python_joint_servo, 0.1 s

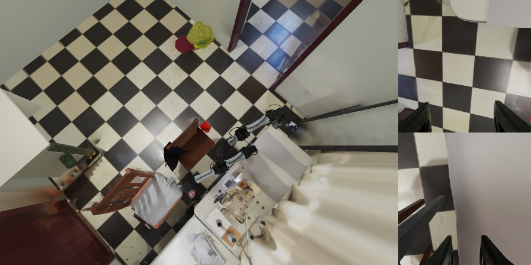R joints 72 150 134 -60 -4 -13, 160 308 17, 2 25 -97, 100 -8 0, 25. L joints 75 101 105 -76 0 72, 102 602 236, 8 30 -95, 7 -95 -30, 53. Camera 7 -146 1779, -16 16 -97, 71 70 0
right.servo_j([1.264, 2.617, 2.342, -1.042, -0.062, -0.223])
right.gripper.move(0.025)
left.servo_j([1.303, 1.760, 1.831, -1.323, 0.001, 1.250])
left.gripper.move(0.053)

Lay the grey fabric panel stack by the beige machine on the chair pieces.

right.servo_j([1.269, 2.617, 2.312, -1.029, -0.051, -0.203])
right.gripper.move(0.000)
